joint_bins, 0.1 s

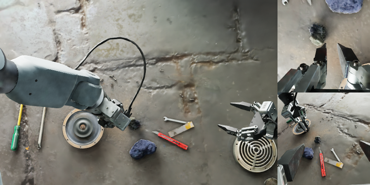R joints -71 29 7 84 48 1 -56, 357 -239 237, 29 84 -46, 83 -46 -33, 86. L joints -17 -67 114 -85 -33 3 20, 330 67 80, -13 -32 -94, -85 52 -6, 17. Camera 136 -5 1332, 24 2 -97, 8 -100 0

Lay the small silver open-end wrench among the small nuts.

128 128 128 128 128 128 128 219 133 126 123 134 122 127 128 43
